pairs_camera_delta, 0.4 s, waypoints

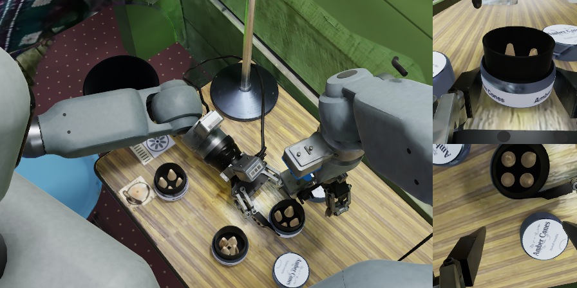R 177 94 956, -1 47 88, -47 -78 41, 77. L 131 141 989, 70 71 -6, -69 65 -32, 62. Camera 960, 0 -45 -89

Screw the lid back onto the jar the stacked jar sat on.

R: position x=+19 y=-33 z=+30 rotation rx=+1.3 ry=-0.4 rz=-2.5 grip=+1 | L: position x=+0 y=+0 z=+0 rotation rx=+0.0 ry=+0.0 rz=+0.0 grip=-7
